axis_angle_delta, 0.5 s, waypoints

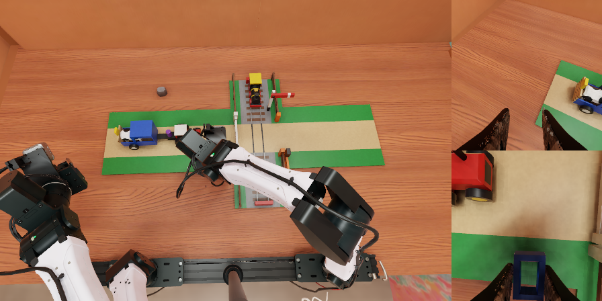R 305 62 43, 36 5 -93, 3 -100 -4, 25. L 251 423 186, 74 35 -58, 43 -90 1, 32. Camera 61 35 795, 34 -1 -94, -3 -100 0

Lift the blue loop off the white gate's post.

right position: 0.0 -1.1 -2.3; rotation: -0.74 0.61 -0.29 3.7; gripper: 1.8
left position: 0.0 0.0 0.0; gripper: 3.3
